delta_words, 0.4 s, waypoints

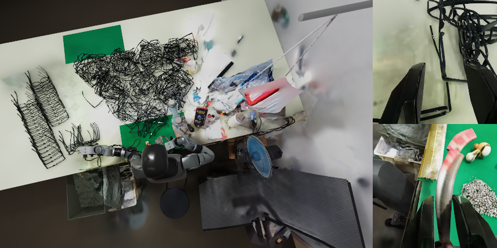R -150 1061 6, -79 55 -28, -37 -5 93, 16. L -683 1046 -16, -87 49 -3, -5 -5 100, 35. Camera 1133, 0 99 16, 100 0 0

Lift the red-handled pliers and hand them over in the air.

R left 14 down 7 near 8 tipnear 2 ccw 4 tipright 2 close 16 L right 0 tipaway 0 open 1
